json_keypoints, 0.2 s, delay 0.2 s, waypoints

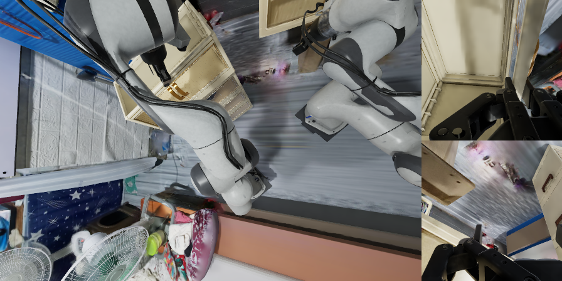R 241 -357 683, 46 -1 -89, -1 100 -1, 88. L 432 121 934, 7 46 -89, -98 18 2, 15. Camera 5 21 1372, 30 25 -92, -63 -67 -39
{"right": {"points": [186.1, -356.2, 789.7, 242.0, -410.7, 683.9, 240.9, -303.1, 682.6]}, "left": {"points": [423.7, 66.1, 1040.6, 414.8, 124.4, 934.6, 448.9, 118.3, 934.1]}}

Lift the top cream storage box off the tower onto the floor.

{"left": {"points": [426.4, 68.1, 1041.3, 425.9, 125.5, 935.4, 445.6, 122.0, 935.3]}}
